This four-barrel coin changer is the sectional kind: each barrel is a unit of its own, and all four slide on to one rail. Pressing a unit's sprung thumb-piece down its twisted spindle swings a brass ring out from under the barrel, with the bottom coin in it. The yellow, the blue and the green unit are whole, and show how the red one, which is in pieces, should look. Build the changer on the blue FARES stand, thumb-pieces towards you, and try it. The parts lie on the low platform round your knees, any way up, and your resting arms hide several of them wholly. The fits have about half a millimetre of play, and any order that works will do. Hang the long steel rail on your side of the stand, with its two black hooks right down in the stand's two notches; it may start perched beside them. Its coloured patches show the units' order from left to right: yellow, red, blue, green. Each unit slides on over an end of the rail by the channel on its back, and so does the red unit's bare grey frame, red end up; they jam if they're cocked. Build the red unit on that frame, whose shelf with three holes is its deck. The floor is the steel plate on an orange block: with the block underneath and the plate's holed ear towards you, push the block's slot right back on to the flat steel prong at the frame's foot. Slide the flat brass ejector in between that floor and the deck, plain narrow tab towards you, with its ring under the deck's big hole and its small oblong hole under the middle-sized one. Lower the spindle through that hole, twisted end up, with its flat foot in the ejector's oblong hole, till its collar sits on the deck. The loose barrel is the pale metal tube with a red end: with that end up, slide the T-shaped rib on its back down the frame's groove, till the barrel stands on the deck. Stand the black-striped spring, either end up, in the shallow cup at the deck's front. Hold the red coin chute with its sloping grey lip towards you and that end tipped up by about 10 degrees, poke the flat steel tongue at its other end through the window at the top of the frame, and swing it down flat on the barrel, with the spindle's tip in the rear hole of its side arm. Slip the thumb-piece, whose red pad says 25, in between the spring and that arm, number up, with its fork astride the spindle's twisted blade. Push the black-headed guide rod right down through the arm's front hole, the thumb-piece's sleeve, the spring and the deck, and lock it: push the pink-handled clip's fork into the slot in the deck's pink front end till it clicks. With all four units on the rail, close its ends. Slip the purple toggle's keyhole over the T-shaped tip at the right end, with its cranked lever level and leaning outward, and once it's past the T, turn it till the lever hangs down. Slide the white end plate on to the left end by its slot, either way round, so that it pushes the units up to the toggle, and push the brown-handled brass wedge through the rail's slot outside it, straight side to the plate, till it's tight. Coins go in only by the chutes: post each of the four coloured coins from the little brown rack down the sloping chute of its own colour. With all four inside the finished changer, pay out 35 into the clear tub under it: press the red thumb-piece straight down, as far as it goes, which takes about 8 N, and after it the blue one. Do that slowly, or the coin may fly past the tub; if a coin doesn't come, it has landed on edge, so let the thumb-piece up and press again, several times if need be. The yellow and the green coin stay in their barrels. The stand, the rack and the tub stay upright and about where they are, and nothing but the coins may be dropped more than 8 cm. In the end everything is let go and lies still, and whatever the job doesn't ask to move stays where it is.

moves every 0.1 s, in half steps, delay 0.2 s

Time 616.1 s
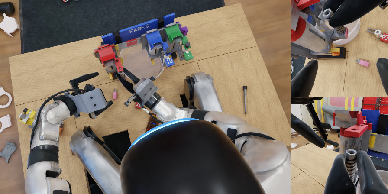C577 R481653305425496566566498575013e551632261 L469660295559558556534546418084e450620228

R500506500
R500506500
R500506500
R500506500
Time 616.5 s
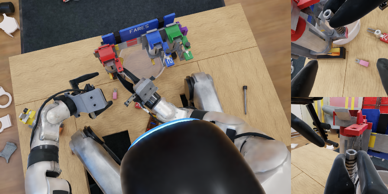C577 R481653305425495566566498575013e550632261 L469660295559558556534546418084e450620228

R500506500
R500506500
R500506500
R502506501
R502504501
R501504498
R501504498
R501504498
R501506498
R499506497
R499506497
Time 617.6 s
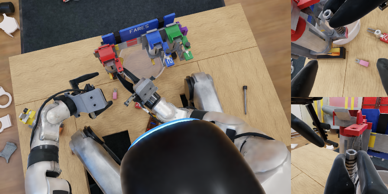C577 R481654305425495566566498575013e550632261 L469660295559558556534546418084e450620228

R501506498
R501506498
R501506498
R501506498
R500506500
R501506498
R501506498
R503504499
R503504499
R499504497
R497504497497500497490
R497502497
R495500496
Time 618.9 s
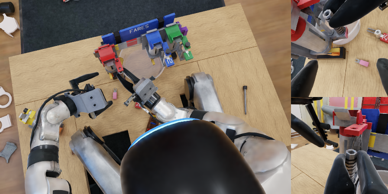C577 R481654305425496566567499575013e550632261 L469660295559558556534546418084e450620228

R498502495
R498502495
R498502495
R498502495
